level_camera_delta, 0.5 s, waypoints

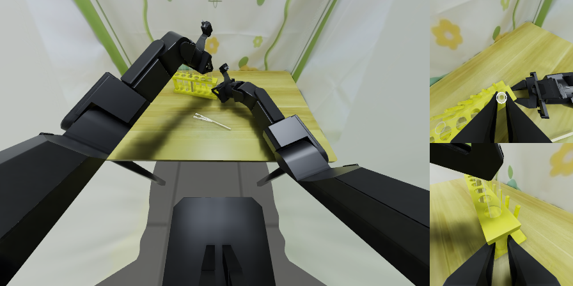R 2 382 516, -70 38 61, 66 0 75, 20. L -20 282 521, 52 66 54, 72 0 -69, 13. Base. Camera 426, 0 87 49, 100 -1 0

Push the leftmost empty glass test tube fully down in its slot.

R500500500501500500496 L500512499499501501495 B500500500
